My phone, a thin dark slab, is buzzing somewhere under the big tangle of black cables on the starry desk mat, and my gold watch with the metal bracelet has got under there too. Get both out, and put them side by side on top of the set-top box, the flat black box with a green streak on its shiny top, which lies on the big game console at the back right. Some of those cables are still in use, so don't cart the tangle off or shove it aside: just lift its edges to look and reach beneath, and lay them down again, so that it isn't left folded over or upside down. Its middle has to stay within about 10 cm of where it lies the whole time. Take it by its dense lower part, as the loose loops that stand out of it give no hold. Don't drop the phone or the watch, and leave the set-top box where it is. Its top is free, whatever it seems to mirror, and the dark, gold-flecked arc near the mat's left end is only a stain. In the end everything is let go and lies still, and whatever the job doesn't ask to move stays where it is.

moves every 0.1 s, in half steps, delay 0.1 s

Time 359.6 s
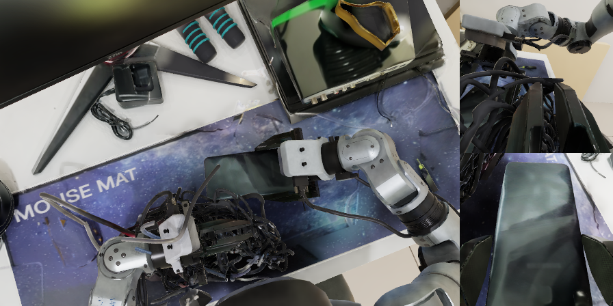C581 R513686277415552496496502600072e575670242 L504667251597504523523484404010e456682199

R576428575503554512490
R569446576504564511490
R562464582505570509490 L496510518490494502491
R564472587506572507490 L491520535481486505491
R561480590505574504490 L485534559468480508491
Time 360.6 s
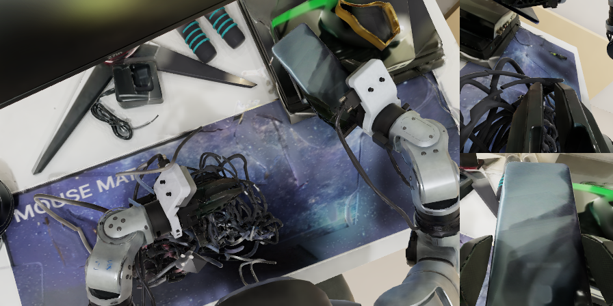C581 R530676312446549568579503561072e568672247 L499678270588523541547458422010e456680212

R513524560482542486490 L481560559458476510491
R509528554482526486490 L481562553465478511491
R508530541486512487490 L483564545469480511491
R503526528492506492490 L485564544471482511491
R504518517 L485566539472482510491
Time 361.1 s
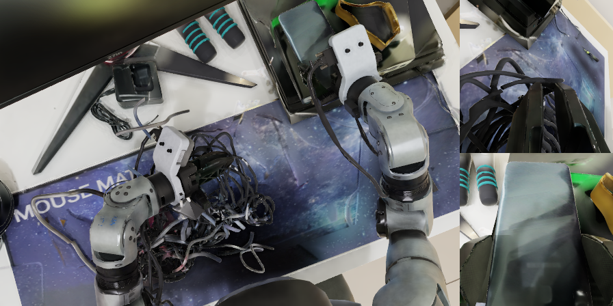C581 R531684322465563569590502544072e558670257 L496692282578542546562443446010e460679221

R503508514 L486568537472484510491
R500502509 L487564536474484508491
R502500505 L487560534476484509491
R504502502 L491548526483488510491
R504502502 L488544517484490511491
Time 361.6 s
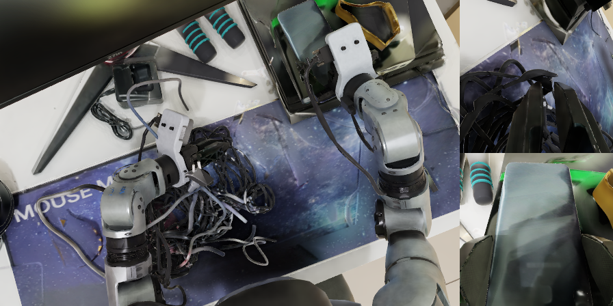C581 R530684323464561571590501544072e558671256 L496701289575548546566436460010e462677227

R504500502 L486536507488494512491
R504500502 L484530502491494511491
R504502502 L498512495494500504491
R504502502 L502504496
L502504496
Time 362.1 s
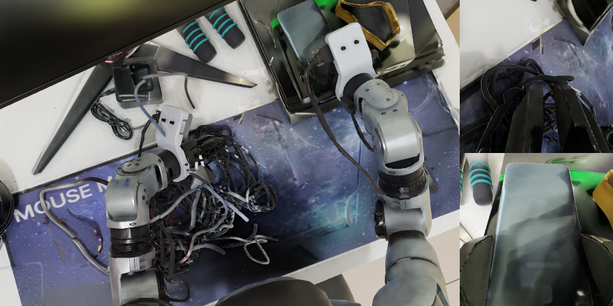C581 R530684323465561571590501544072e558671256 L493705290570554547571439465010e463677228

L502504496
L502504496
L502502496
hold
hold
